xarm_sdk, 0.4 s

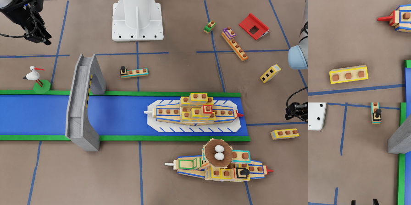R 283 -344 196, -2 26 -96, 100 8 0, 29. L 632 553 142, 0 1 -100, -11 -99 -1, 57. Camera 845 -9 791, -42 7 -91, 8 100 5
right.set_servo_cartesian([283.0, -343.5, 196.4, 179.7, -15.3, 94.9])
right.set_gripper_position(285)
left.set_servo_cartesian([631.8, 552.8, 142.0, -179.4, 0.1, -6.3])
left.set_gripper_position(557)

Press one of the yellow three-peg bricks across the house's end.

right.set_servo_cartesian([282.9, -343.3, 196.7, 179.8, -15.2, 94.9])
right.set_gripper_position(290)
left.set_servo_cartesian([634.4, 584.7, 94.9, -179.4, -0.1, 1.6])
left.set_gripper_position(564)
